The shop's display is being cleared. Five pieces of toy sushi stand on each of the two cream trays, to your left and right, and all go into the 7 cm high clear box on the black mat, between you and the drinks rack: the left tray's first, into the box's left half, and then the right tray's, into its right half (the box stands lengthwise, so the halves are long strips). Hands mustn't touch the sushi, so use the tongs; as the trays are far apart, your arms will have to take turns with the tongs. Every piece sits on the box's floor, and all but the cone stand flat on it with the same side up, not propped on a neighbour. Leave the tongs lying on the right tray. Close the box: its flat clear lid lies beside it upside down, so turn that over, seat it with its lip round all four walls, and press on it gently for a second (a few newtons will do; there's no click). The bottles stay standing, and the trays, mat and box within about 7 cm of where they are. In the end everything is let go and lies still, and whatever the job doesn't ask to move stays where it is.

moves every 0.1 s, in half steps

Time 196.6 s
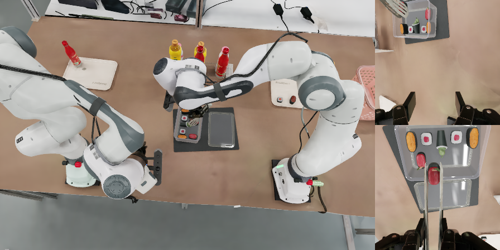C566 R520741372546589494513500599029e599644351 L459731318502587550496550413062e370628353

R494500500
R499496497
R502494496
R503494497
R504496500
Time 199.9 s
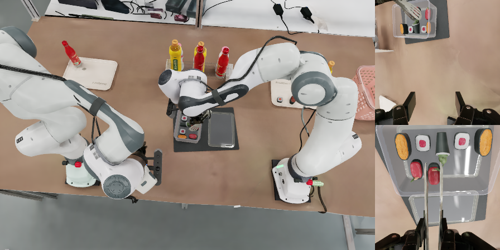C566 R522760373544589493512502599029e598648356 L459731318502587550496550413062e370628353

R486540486
R484532480
R484526476
R482520475
R484518480
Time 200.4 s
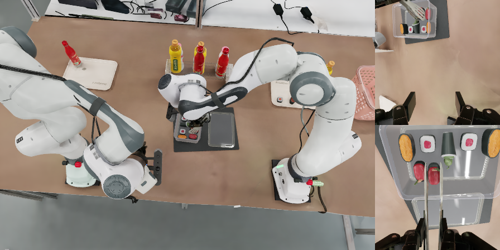C566 R521763370545589493512502599029e597649356 L459731318502587550496550413062e370628353

R486518488
R488516493
R487516495
R487516495501500498514
R487516495501500498506
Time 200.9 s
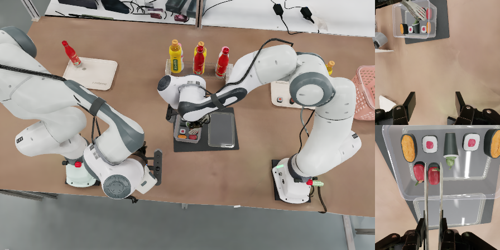C566 R521763369545589493512501599031e596649356 L459731318502587550496550413062e370628353

R489516495501500498506
R490512498
R490508502
R491502505
R493498506
